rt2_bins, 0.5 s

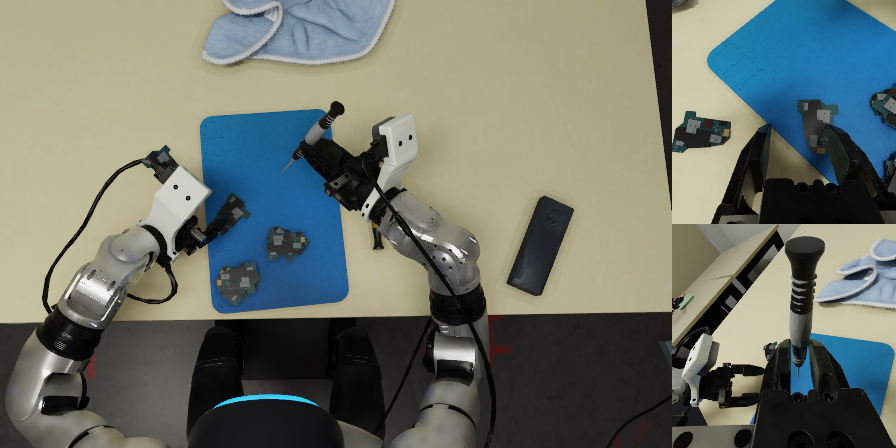R 379 -39 166, 69 67 -28, 51 -72 -48, 14. L 329 103 32, 52 -50 -69, -68 -73 2, 48. Camera 154 -1 855, 18 -9 -98, -2 -100 9

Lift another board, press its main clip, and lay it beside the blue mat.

0 128 128 128 128 128 128 255 119 118 116 129 128 129 109
